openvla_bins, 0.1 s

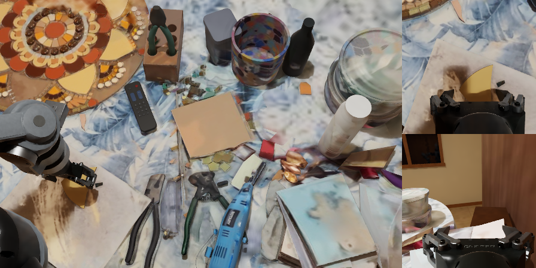R 467 215 818, 58 -60 55, 80 56 -22, 102. L -287 112 1019, 0 40 92, 98 19 -8, 84. Camera 993, 0 -40 -92

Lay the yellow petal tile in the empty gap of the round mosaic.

128 128 128 128 128 128 255 128 128 129 128 128 128 206
